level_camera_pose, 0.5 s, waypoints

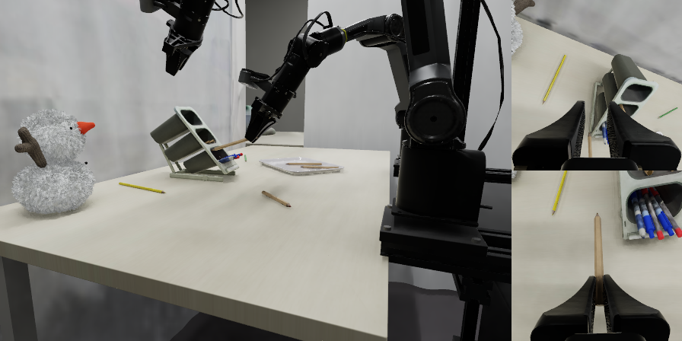R -9 53 752, -54 83 10, 34 12 93, 8. L -173 -99 714, -45 73 51, 23 -46 86, 24. Camera 181, 0 18 98, 100 0 0
R498513438446583510534512593008 L457475429455573551523454586024

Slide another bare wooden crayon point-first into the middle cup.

R497498463455589491539529588000
